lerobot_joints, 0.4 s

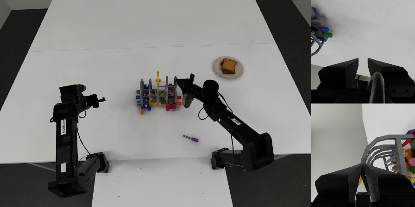R joints 16 74 43 22 -29 -87, 357 -100 186, 67 74 -11, -17 1 -99, 8. L joints 12 60 65 -57 15 0, 271 305 174, 64 -15 -75, -1 98 -20, 19. Camera -170 9 908, 49 0 -87, -3 -100 -2
{"right_j1.pos": 16.4, "right_j2.pos": 74.2, "right_j3.pos": 43.3, "right_j4.pos": 22.2, "right_j5.pos": -29.3, "right_j6.pos": -87.2, "right_grip.pos": 9, "left_j1.pos": 11.7, "left_j2.pos": 60.2, "left_j3.pos": 65.4, "left_j4.pos": -57.1, "left_j5.pos": 14.5, "left_j6.pos": -0.2, "left_grip.pos": 22}

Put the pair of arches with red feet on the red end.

{"right_j1.pos": 16.4, "right_j2.pos": 75.4, "right_j3.pos": 41.7, "right_j4.pos": 24.9, "right_j5.pos": -29.2, "right_j6.pos": -87.1, "right_grip.pos": 0, "left_j1.pos": 11.7, "left_j2.pos": 60.2, "left_j3.pos": 65.4, "left_j4.pos": -57.2, "left_j5.pos": 14.5, "left_j6.pos": -0.1, "left_grip.pos": 23}
